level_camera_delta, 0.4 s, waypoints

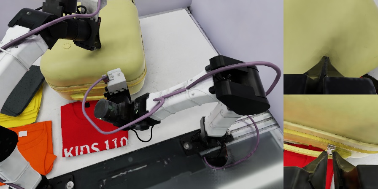R -99 605 355, -31 31 90, 94 -3 33, 8. L -150 466 464, 37 68 63, 88 -5 -47, 0. Camera 719, -1 87 49, 100 1 0

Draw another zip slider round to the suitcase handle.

R457506488496502500492 L500515503497499501500
